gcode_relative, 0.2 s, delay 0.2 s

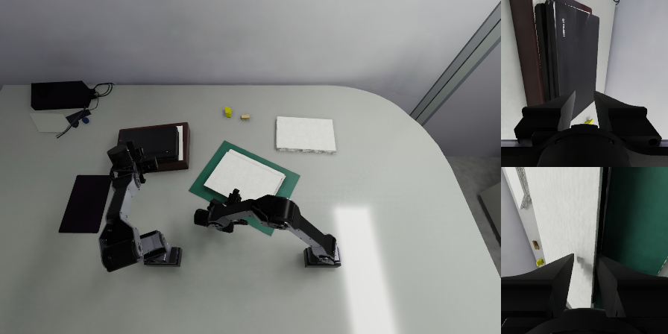R 230 27 41, 77 -25 -59, -53 27 -80, 26. L 349 389 190, 83 13 -54, 53 9 84, 27. Camera -198 -16 1028, 50 -1 -86, 0 -100 1

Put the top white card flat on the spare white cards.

T1 G91 G1 X1.1 Y-0.2 Z16.6 A-4.1 B-7.6 C0.7 S0.0
T2 G91 G1 X-0.1 Y-1.0 Z0.0 A0.0 B0.0 C-0.4 S27.1
